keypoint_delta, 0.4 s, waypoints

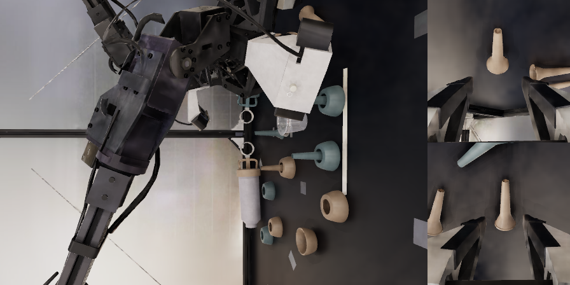R -537 153 158, 11 97 23, -90 0 43, 32. L -370 154 155, -50 77 40, -62 0 -78, 42. Camera 198, -99 14 -2, 14 99 0

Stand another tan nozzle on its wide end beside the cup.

R500517500505499499496499503 L500517499506500508494500494
